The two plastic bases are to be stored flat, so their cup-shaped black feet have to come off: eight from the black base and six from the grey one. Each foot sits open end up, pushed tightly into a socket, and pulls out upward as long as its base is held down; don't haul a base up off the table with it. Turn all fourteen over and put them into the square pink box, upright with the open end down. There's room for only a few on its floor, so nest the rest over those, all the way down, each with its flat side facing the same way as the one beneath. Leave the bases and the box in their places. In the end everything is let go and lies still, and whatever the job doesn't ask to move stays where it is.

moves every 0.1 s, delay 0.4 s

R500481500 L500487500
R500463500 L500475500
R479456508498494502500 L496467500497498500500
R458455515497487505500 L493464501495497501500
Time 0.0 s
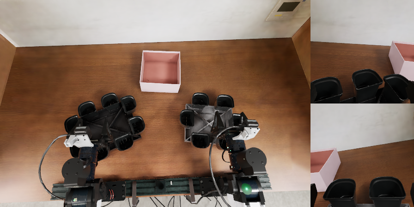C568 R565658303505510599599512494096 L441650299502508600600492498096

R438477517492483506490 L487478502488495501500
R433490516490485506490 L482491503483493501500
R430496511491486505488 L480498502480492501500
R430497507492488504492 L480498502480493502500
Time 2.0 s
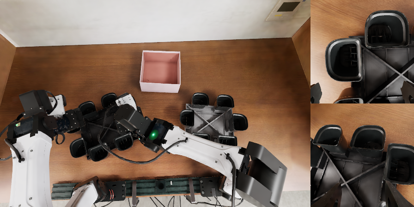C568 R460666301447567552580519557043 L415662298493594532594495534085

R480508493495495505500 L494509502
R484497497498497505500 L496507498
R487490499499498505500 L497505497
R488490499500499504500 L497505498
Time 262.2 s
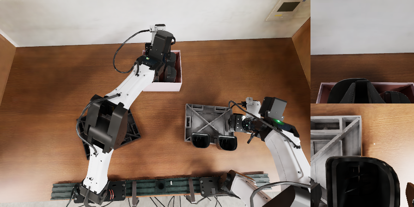C568 R587686293506594532599497490086 L502654387506548587600496495011

L498499501
L498499501
L498497501
L498497501
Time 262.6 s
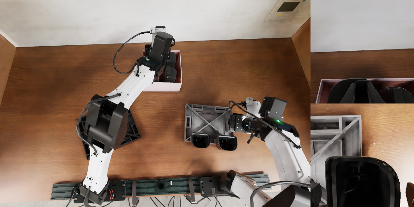C568 R587686293506595532599497490086 L502656387506550587600497495011

L499497501
L500497500
L500497500
L500497500
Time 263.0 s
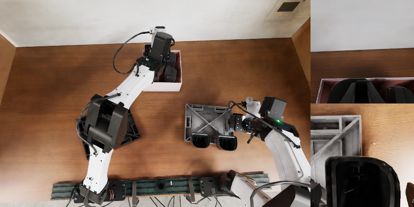C568 R587686293506595532599497490086 L502656387506550586600497495011

L500498500
L500498500
L501498500
L500498500
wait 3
L500501500
L500504500
L499508500499500501490
L499512500
L499513500497500501490
L498516500497500502490
L498518501497500502490
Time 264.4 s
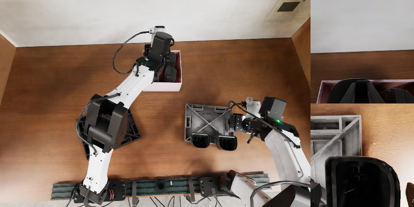C568 R587686293506595532599497490086 L502656387506549587600497495011

L499521501496500502490
L499524500495500502490
L500527500495500503490
L500530500495500503490
L499533501494500503490
L499533500494500503490
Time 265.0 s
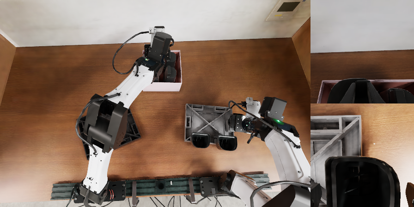C568 R587686293506595532599497490086 L501656387506549587600497495011

L500536500494500503490
L500539500493500504490
L500542500493500504490
L500544500492500504490
L500541500493500504490
L502540500494500503490
L503539500494500503490
L503537499494500503490
L503535499494500503490
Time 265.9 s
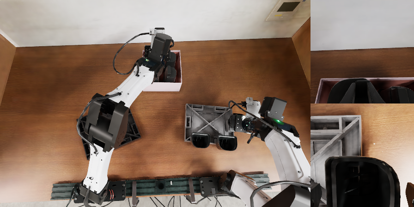C568 R587686293506595532599497490086 L501659387506550586600497495011

L503532499495500503490
L502531499495500503490
L503531499495500503490
L502531499495500503490
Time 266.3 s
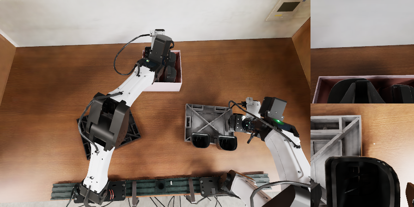C568 R587686293506595532599497490086 L501661387506551586600498495011

L502526499496500502490
L502514499
L501503499
hold
hold
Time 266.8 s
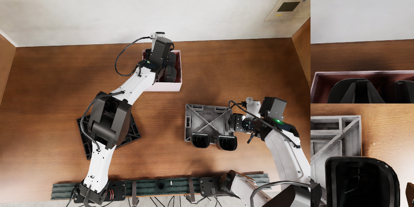C568 R587686293506595532599497490086 L501667387505554584600499495011

L500500500500500500530
L500500500500500500530
L500500500500500500521
hold
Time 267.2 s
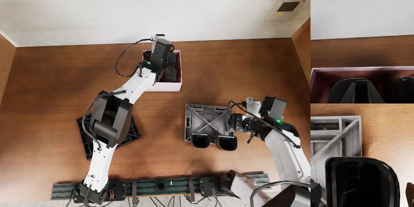C568 R587686293506595532599497490086 L501669387504555583600500495011

hold
hold
L500459501504500498500
L500417503508500496500
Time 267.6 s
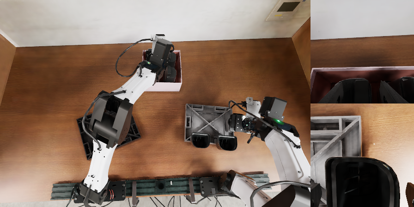C568 R587686293506595532599497490086 L501669387504555583600500495039

L512397496508504496500
L524381490509507494500
L541418470502515497496
L558463454495522499500
L566496443490526502492
L565510439488528503494
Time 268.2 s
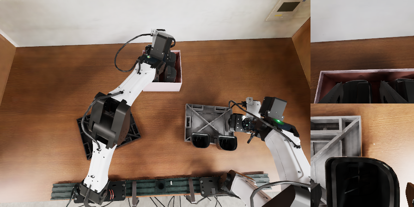C568 R587686293506595532599497490086 L501659386503558581600502495039

L559511437489528503493
L554505438490528501495
L552506437489529501493
L552512437488530501495
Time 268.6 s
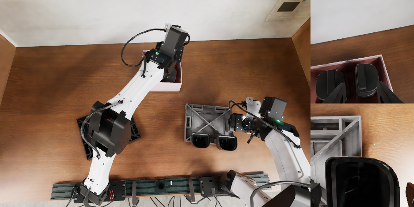C568 R587686293506595532599497490086 L517651373517564575597502476032

L552525436486532501492
L552536435484533501494
L553534438484535500493
L555533441485537498495
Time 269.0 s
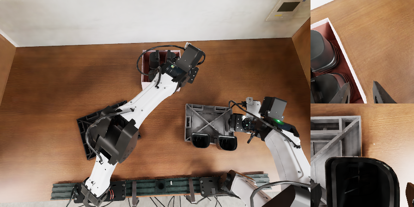C568 R587686293506595532599497490086 L534662354531575558587502451024

L554535441485537496500
L552530439485537494500
L538539445486531495500
L526549452487525496500
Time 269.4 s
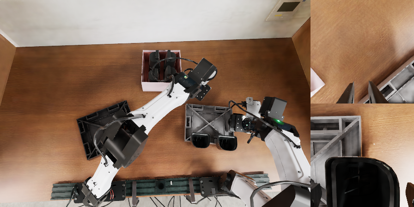C568 R587686293506595532599497490086 L549672335544583534568494427015

R500500500501500500494 L514545469491516497500
R500500499501500500494 L506540479493510498500
R499500499500500500488 L501528485495506500500
R499500498500500500488 L498519486496504501500
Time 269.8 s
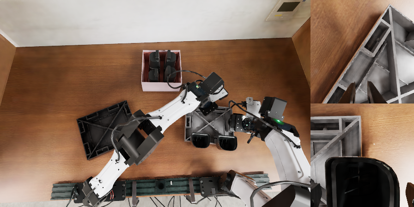C568 R587686293506595532599497490086 L562687318551586506542481411013

R499500498500500500488 L492525485495503504500
R499500498500500500488 L486533483493502507500
R499500498500500500488 L469563475489501516500
R499500498500500500488 L453593468485500524500
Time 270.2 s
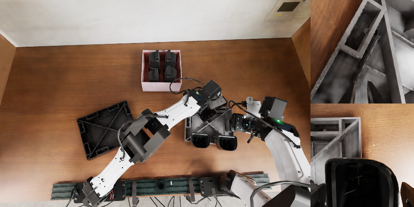C568 R587686294506594533599497490073 L564697314553585498534477409013

R500500498500500500494 L455590469486500522500
R500500498500500500494 L458587470486500521500
R499500499500500500494 L457587470486500521500
R499500499500500500504 L457587470486500521500
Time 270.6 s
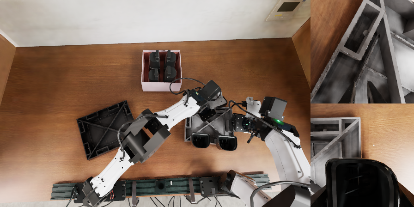C568 R587686294506594533599497490062 L564697314553585499534477409013

L458587469486500521500
L458587469486500521500
L458587469486500521500
L458586469486500521500
L457587470486500521500
R503487508504500498500 L457587470486500521500
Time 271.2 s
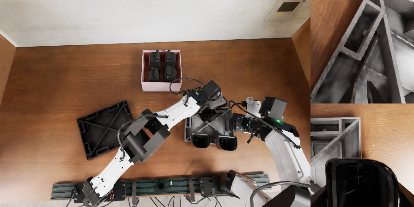C568 R587686294506594533599497490062 L564697314553585499534477409013

R506473516509500496500 L458587469486500521500
R506465517510500497500 L458587469486500521500
R505459518510500497500 L457587469486500522500
R505451518509500497500 L457587470486499522500
R504449515508500498500 L457587470486499522500
R500471503499500501500 L457587470486499522500
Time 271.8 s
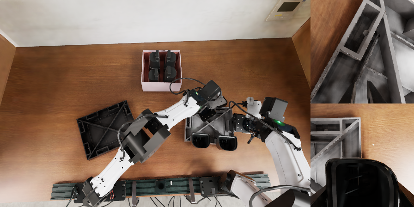C568 R587684293507594534599496490062 L564697314554584498534477409013

R498489497494500502500 L457587470486499522500
R496481500496502506500 L487523487495501506500
R496466506500505508500 L518459504504503490500
R489472513505514521500 L514442501503503492500
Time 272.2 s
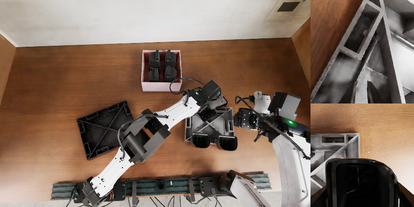C568 R588672295510592539599494489062 L565697314554584498533477409013

R479490515508522535500 L508425498502502494500
R472500514507527546500 L488423510494488488500
R468499516507528552500 L469424523488474480500
R465494522506528555500 L449432525479463475511
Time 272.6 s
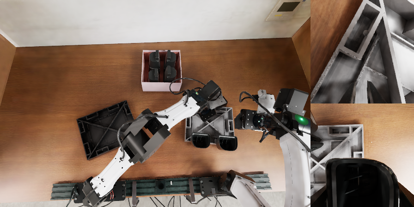C568 R586664292506594534599499487062 L564696314554584498533477409013

R462488526505527558500 L435444525471458474511
R454483531503522557500 L434451515465459472513
R447481532500517556500 L439451506463462469508
R439481530495510552500 L441447503461465467512
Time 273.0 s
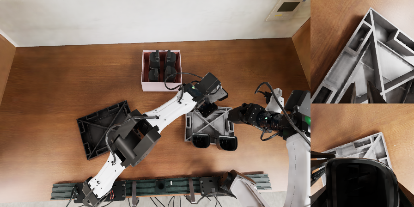C568 R579661297483587546586536464062 L559681317561579502542469415015

R433482526490504549500 L442444504460468466508
R428483520486500544500 L442442506458471464511
R425485516484497541500 L444441506457475463508
R424486508481494538500 L444440504456479463509
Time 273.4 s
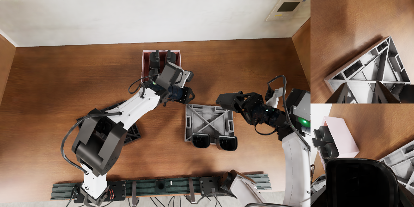C568 R566652310459566563552573456062 L536670328577562514561435454032

R425489501478492535500 L445439502457483463505
R431495499478493528500 L456445496459488466500
R437502500479495522500 L466453490461492469500
R450510503482499514500 L497471483470498478500
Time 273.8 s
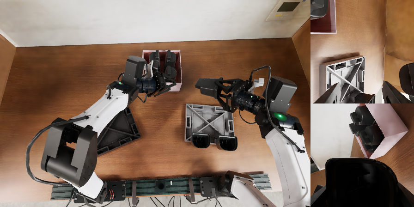C568 R544640319436546562523588458062 L515656335587542525542410504046

R462517507485502508500 L519484480479501486500
R480519508488503503500 L520489482487503492500
R492518508490503501500 L515489485492503495500
R497515506493502500500 L505487491497502497500
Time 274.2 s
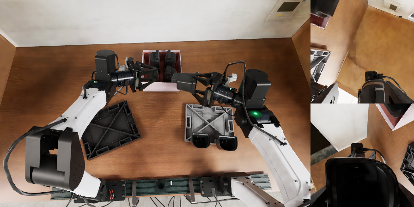C568 R522631320420532551505588452062 L500644339592525531509410544049

R497513505495501500500 L503487492
R496512504496500500500 L503487492
R496512503496500500500 L503487492
R497509502 L503488492
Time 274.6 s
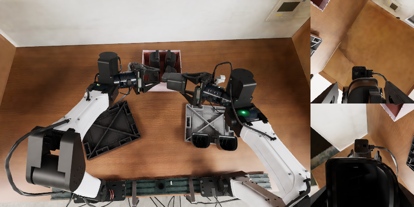C568 R516632321419532550500584446062 L504643337593522528503417556049

R498505501 L502492493
R499503500 L502497495
R500503500 L501501497
R500502500 L501502499
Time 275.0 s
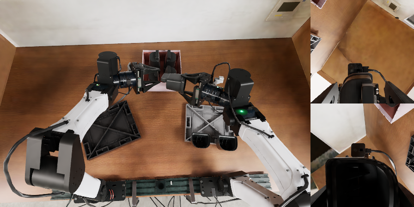C568 R515634322420534549499582443062 L504641336594521528502417556049

hold
hold
hold
hold
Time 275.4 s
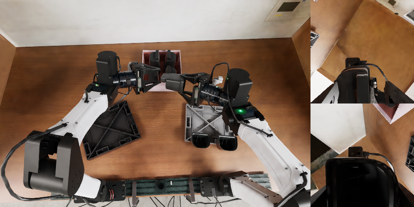C568 R515635322420534549499582442062 L504640335594520527502417556049

L509501499499502499500
L519500498499504499500
L519500497499504499483
L515500498500502499483
L507500504501499499491
L503501505
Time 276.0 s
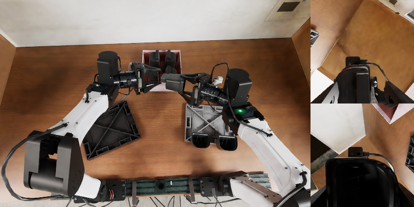C568 R515635322420534549499581442062 L506640334595520525502418557049

L500504505
L500505505
L500505505
L500505505
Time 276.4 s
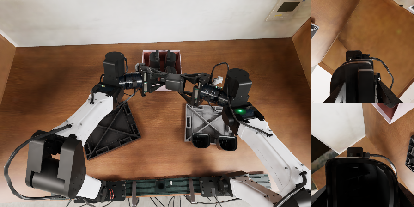C568 R515635323420534549499582442062 L511639331596519521503418557033

L500505504
L500505503
L500505503
L500505502
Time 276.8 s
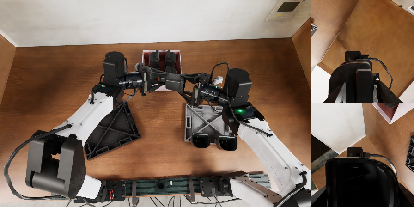C568 R515635323420534549499582442062 L511638332596518522503417556033

L500504502
L499501501
hold
hold
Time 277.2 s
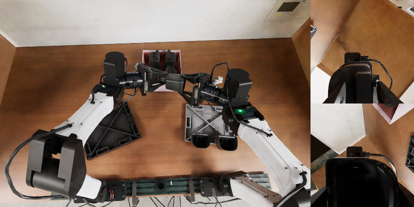C568 R515635323420534549499582442062 L511639332596519523503417556033

hold
L500499500500500500467
L500499500500500500467
L500500499499501500489
L500500499499501500490
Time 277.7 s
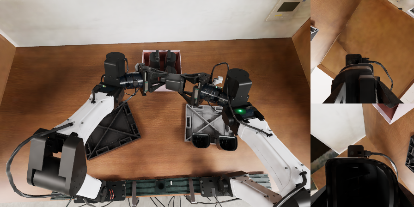C568 R515635323420534549499582442062 L511640333595519523503418557033

L500500499500501500490
R500498500501500500514
R500498500501500500514
R500498500501500500508
L500497500
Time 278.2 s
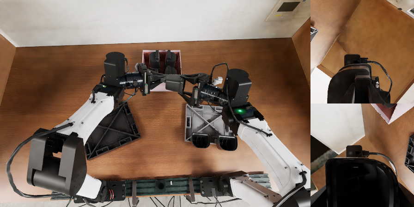C568 R515635322420535549499581441062 L511640333595519523502418557011

L500497500
L500497501
R515495492502501497521 L490497511503498502490
R530490484504502494521 L479497522505496504490
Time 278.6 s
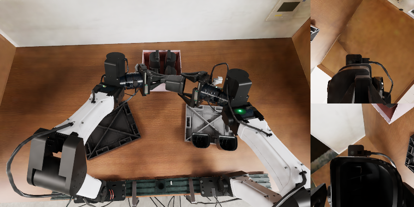C568 R515635322420534549499581442075 L511640333595520523503418558011

R541497475509504481510 L487491530513493514490
R544506471513504469500 L495485535521490522490
R545518468515501459500 L500480534528491531490
R550525470515499453500 L499482533531491537490
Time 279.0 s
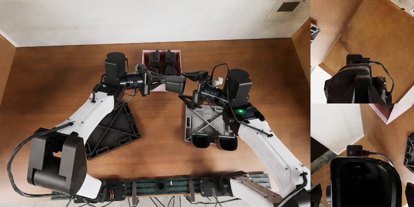C568 R517636321421537549500580440090 L510641333595521522504419559011

R553529471513493449500 L494487532531493541490
R555531471511489447500 L489491534530495544490
R556531472507482446500 L485495536527498547490
R557528472504477446500 L484496537526500549490
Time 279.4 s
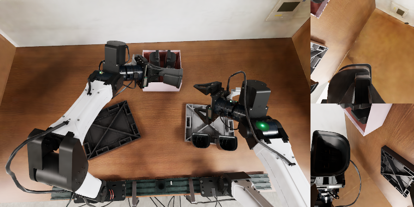C568 R529641308434556551521578441095 L508639340587538531519416550011

R558527471498471448500 L483500538525504551490
R558524471494467450500 L483502538523506552490
R554520470491464456500 L481508536521509554490
R550517469487463460500 L480511534519511555490
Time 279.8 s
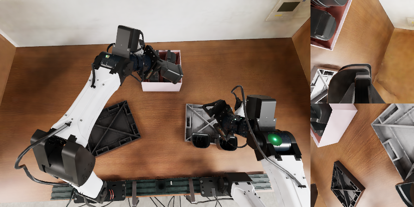C568 R543656293461581544562558448095 L507637347566563542554422531011

R537519477489471471500 L480524527515511551490
R526523485492479480500 L480534523512510546490
R516520490494488488500 L482531515508505532490
R511514492495494493500 L484524511507501520490
